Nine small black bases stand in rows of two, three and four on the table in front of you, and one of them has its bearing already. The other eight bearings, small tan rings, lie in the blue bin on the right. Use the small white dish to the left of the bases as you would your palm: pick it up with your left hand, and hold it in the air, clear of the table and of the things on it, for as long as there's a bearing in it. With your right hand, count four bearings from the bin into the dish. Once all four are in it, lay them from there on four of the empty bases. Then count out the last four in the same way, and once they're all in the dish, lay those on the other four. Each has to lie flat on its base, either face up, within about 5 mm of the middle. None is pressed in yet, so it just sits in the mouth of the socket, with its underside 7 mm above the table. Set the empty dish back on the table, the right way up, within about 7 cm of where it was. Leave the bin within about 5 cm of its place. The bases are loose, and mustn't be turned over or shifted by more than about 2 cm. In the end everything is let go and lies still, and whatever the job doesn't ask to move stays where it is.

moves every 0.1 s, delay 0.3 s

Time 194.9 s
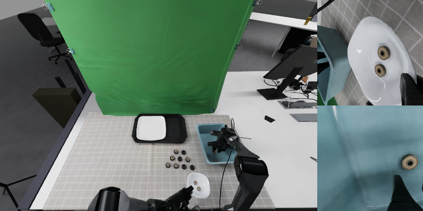C546 R596719351503600501598498481029 L544714288563568538444574462003

R500503498
R500503497
R500503497
R500503497
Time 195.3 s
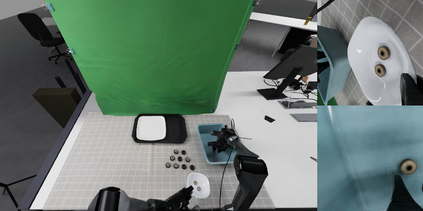C546 R597721352503600501598498481029 L544714288563568538444574462003

R499503498
R499502498
R499502498
R499501498
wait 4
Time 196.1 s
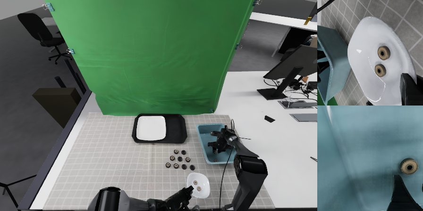C546 R597721351502600500598498481029 L544714288563568538444574462003

R502505503
R504509504
R506511506
R505507505
R504505505
R502505504
R502506504
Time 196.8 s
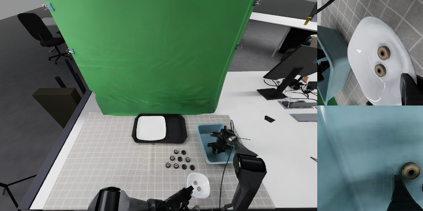C546 R597725352502600499598498481029 L544714288563568538444574462003

R502505503
R502506501
R501507500
R501506500
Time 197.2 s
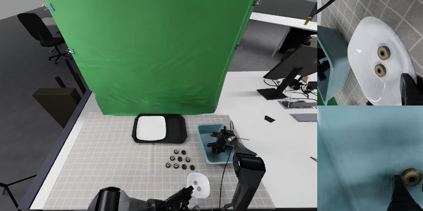C546 R598726353502600500598498481029 L544714288563568538444574462003

R501504500
hold
hold
R501500500499500500481
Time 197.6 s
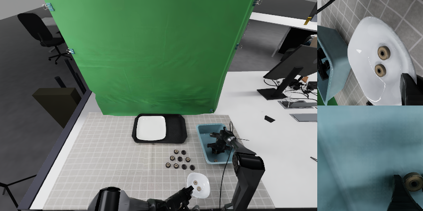C546 R598728353502600500598498481029 L544714288563568538444574462003

R501501500499500500481
R501500500499500499489
R501500500500500499489
R501500500500500500489
